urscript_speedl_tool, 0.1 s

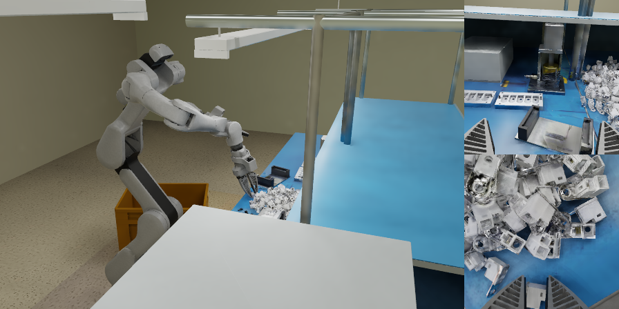R 97 825 1725, 30 95 3, -81 28 -52, 22. L 57 649 2027, 87 36 -33, -34 -2 -94, 119. Camera 848, 0 34 94, 100 0 0

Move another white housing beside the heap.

speedl(in_tool([0.000, 0.000, 0.000, 0.00, 0.00, 0.00]), a=5) # right
rq_move(229) # right
speedl(in_tool([0.000, 0.000, 0.000, 0.00, 0.00, 0.00]), a=5) # left
rq_move(2) # left
